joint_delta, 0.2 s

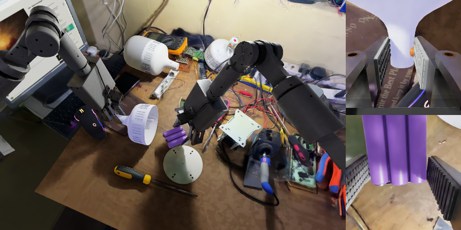R joints -27 88 60 -47 64 89 -92, 498 -26 48, -15 31 -94, 78 62 8, 55. L joints 28 94 -71 -76 -45 111 35, 491 174 78, 0 -21 -98, -100 0 0, 24. Camera 225 -71 623, 49 13 -86, 26 -97 0

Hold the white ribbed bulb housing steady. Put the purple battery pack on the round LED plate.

R462472489401512511552487 L526489477485488476520496
